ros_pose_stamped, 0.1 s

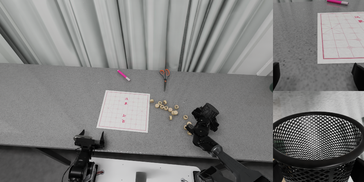R 298 -323 112, 76 -49 -42, 60 78 18, 84. L 173 299 41, 94 -1 -34, -4 -100 -8, 100. Camera -116 43 905, 56 3 -82, 6 -100 0
right_pose: {position: {x: 0.2977, y: -0.3234, z: 0.1116}, orientation: {x: 0.315, y: 0.783, z: -0.100, w: 0.527}}
right_gripper: {position: 0.0840}
left_pose: {position: {x: 0.1735, y: 0.2995, z: 0.0415}, orientation: {x: -0.817, y: 0.041, z: -0.575, w: 0.021}}
left_gripper: {position: 0.0998}

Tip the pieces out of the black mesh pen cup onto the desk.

right_gripper: {position: 0.0596}
left_gripper: {position: 0.0957}
